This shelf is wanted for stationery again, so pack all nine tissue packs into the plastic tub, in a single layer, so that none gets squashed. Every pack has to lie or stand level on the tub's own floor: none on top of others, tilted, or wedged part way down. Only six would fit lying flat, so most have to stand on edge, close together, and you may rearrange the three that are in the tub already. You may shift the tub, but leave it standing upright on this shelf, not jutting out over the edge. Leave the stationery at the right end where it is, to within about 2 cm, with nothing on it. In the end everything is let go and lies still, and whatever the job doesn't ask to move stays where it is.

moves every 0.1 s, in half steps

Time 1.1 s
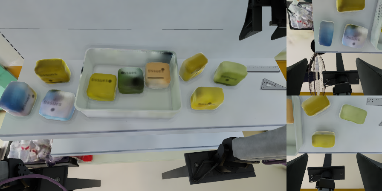C562 R577574340500587548600498504087 L401574320496587550600499509087

R485512504 L514508504502500501500
R471522507502502501500 L527518507504502500500
R437548514506504502490 L560534513509502499493
R413564515508510501490 L583540514515502500493
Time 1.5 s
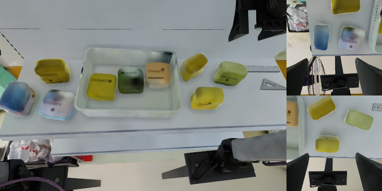C562 R569579343498586551600498508081 L408579323499586552600499504083

R393576515507516503486 L605550514517500501489
R391584516507522503492 L608558516518496499492
R394588520508526501488 L610564517516492498489
R395590521508526501492 L607566520516490498493
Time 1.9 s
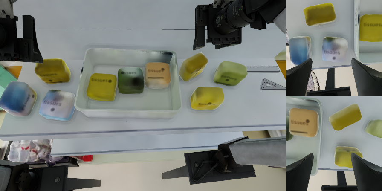C562 R548592347496583556600499508065 L429591327503580560600499496069

R398590524511528500487 L604564521516490498489
R401600527509528499491 L602564522518488499492
R411606525507528499488 L599566523518488499489
R420602524508526497493 L597576526515490500493
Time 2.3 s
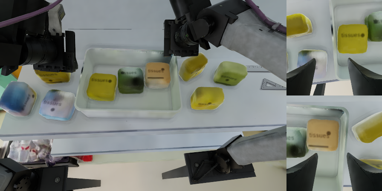C562 R528608351498579561600500502050 L450602332507573568600497493056

R445582518506522496493 L587582524512490503491
R464562513506520496500 L577582522512490503494
R490534509505516498500 L552564516512490503494
R502518505503512497500 L532548512509490504500
